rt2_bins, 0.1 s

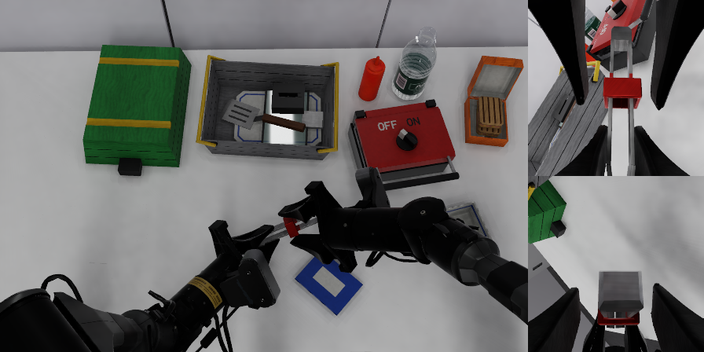R 312 -23 123, 29 70 -65, -61 -39 -69, 47. L 297 17 113, 73 -61 -31, -62 -38 -69, 16. Camera 17 24 924, 43 0 -90, 0 -100 0

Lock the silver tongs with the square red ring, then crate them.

0 127 127 129 128 128 128 132 128 128 128 128 128 128 255
